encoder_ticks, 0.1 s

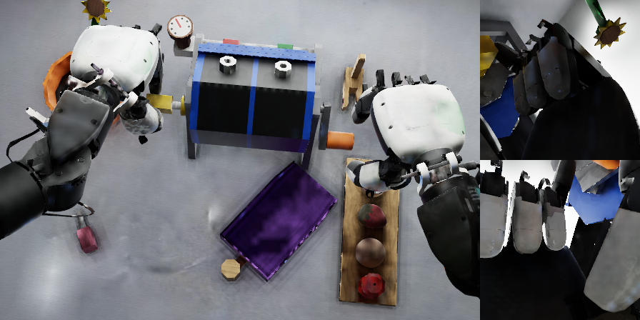R joints -35 -62 58 55 35 -97, 491 -98 103, 10 77 -63, -99 -2 -17, 46, tips 43 109 69, 45 38 76, 27 74 5, 40 74 -9, 51 73 -27. L joints 28 -65 70 -92 -30 134, 520 166 86, 4 -70 -71, 100 6 0, 17, tips 36 -94 68, 35 -50 69, 12 -75 5, 24 -76 -10, 38 -78 -26. Camera 229 24 890, 27 3 -96, 11 -99 0
1647,1337,2712,2668,2449,947,46,43,109,69,45,38,76,27,74,5,40,74,-9,51,73,-27,2361,1308,2844,1003,1708,3570,17,36,-94,68,35,-50,69,12,-75,5,24,-76,-10,38,-78,-26

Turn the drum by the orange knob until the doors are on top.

1647,1337,2712,2668,2449,947,44,43,109,69,45,38,76,27,74,5,40,74,-9,51,73,-27,2360,1311,2845,994,1700,3585,0,36,-94,68,35,-50,69,12,-75,5,24,-76,-10,38,-78,-26
